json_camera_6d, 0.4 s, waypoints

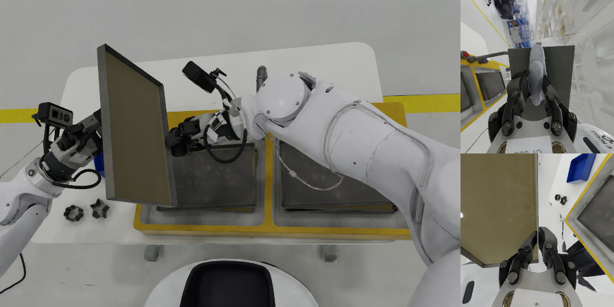R -116 -21 670, -88 23 42, 46 18 87, 3. L -219 -68 634, 74 -67 -8, -29 -20 -94, 23. Camera 867, -17 -42 -89
{"right": {"position": [-0.116, -0.021, 0.670], "rotation": [-0.128, -0.956, 0.263, 0.458, 0.178, 0.871], "gripper": 0.003}, "left": {"position": [-0.219, -0.068, 0.634], "rotation": [-0.613, -0.715, 0.336, -0.286, -0.195, -0.938], "gripper": 0.023}}

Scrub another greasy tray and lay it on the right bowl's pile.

{"right": {"position": [-0.114, -0.056, 0.687], "rotation": [-0.045, -0.986, 0.163, 0.551, 0.112, 0.827], "gripper": 0.000}, "left": {"position": [-0.280, -0.097, 0.629], "rotation": [-0.547, -0.813, 0.201, -0.164, -0.132, -0.978], "gripper": 0.000}}
